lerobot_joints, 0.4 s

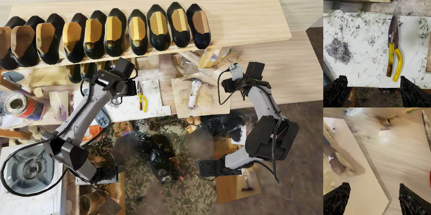R joints -17 104 72 -28 -14 -30, 432 -399 90, 53 9 -85, 26 -96 6, 62. L joints -28 109 102 -69 -8 -34, 379 133 164, 28 1 -96, 10 -99 2, 67. Camera 67 -20 878, 30 -2 -96, -6 -100 0
{"right_j1.pos": -17.1, "right_j2.pos": 103.9, "right_j3.pos": 71.6, "right_j4.pos": -28.3, "right_j5.pos": -14.4, "right_j6.pos": -30.1, "right_grip.pos": 66, "left_j1.pos": -28.5, "left_j2.pos": 109.1, "left_j3.pos": 102.1, "left_j4.pos": -68.5, "left_j5.pos": -8.1, "left_j6.pos": -33.7, "left_grip.pos": 71}

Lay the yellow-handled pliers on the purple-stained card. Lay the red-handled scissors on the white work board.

{"right_j1.pos": -23.9, "right_j2.pos": 113.4, "right_j3.pos": 87.4, "right_j4.pos": -37.9, "right_j5.pos": -21.0, "right_j6.pos": -39.0, "right_grip.pos": 67, "left_j1.pos": -31.9, "left_j2.pos": 121.1, "left_j3.pos": 112.0, "left_j4.pos": -69.5, "left_j5.pos": -9.6, "left_j6.pos": -40.2, "left_grip.pos": 71}
